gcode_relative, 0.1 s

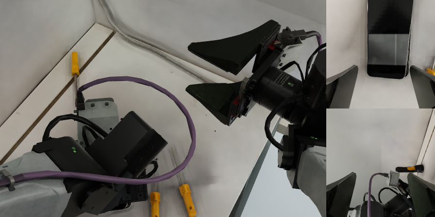R 271 -120 216, 74 67 -1, -3 1 -100, 86. L 187 49 48, 60 5 -80, -1 -100 -7, 86. Camera -119 -5 710, 55 -9 -83, -16 -99 0

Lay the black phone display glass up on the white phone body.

T1 G91 G1 X0.0 Y0.0 Z0.0 A0.0 B0.0 C0.0 S87.0
T2 G91 G1 X4.3 Y-4.9 Z10.2 A-1.2 B-1.1 C0.0 S86.3
